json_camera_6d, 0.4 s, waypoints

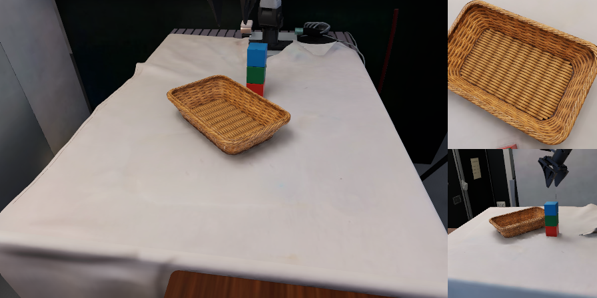R 22 -337 815, -14 99 4, -87 -14 47, 74. Camera 453, -3 -79 -62
{"arm": {"position": [0.022, -0.337, 0.815], "rotation": [-0.467, -0.025, -0.884, -0.873, -0.143, 0.466], "gripper": 0.074}}

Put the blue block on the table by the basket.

{"arm": {"position": [0.093, -0.373, 0.846], "rotation": [-0.275, 0.131, -0.953, -0.957, -0.137, 0.257], "gripper": 0.074}}
